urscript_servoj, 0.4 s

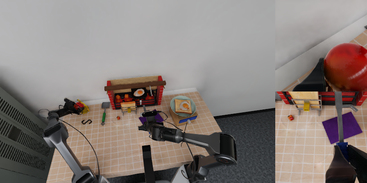R joints 62 83 -57 -40 54 78, 249 -65 190, 62 7 -78, 9 -100 -2, 18. L joints 34 140 -101 -68 55 109, 531 457 56, 67 -43 -60, -56 -83 -3, 73. Camera -121 14 939, 65 -4 -76, -10 -99 -3
servoj([1.0740, 1.4463, -0.9949, -0.6954, 0.9422, 1.3590]) # right
rq_move(208) # right
servoj([0.5997, 2.4385, -1.7630, -1.1890, 0.9584, 1.9109]) # left
rq_move(62) # left

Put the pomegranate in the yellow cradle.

rq_move(255) # right
servoj([0.5684, 2.4401, -1.7308, -1.2438, 0.9412, 1.9424]) # left
rq_move(77) # left
